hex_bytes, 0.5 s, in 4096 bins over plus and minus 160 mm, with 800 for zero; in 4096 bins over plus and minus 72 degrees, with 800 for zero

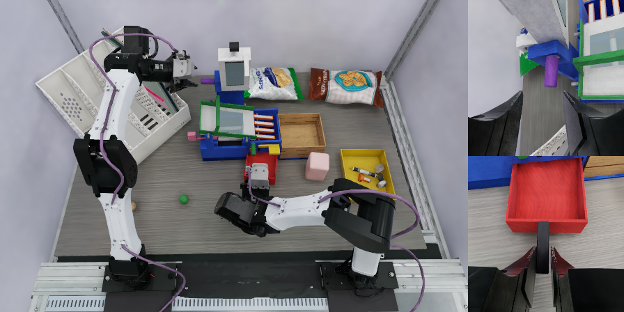R 52 903 393, 13 43 89, 99 -4 -13, 14. L -131 693 654, 86 42 28, 4 50 -86, 44. Camera 964, -2 87 49, 100 2 0

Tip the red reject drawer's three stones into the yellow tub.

82B9249468A985B7BDFFF80080080080080080078A
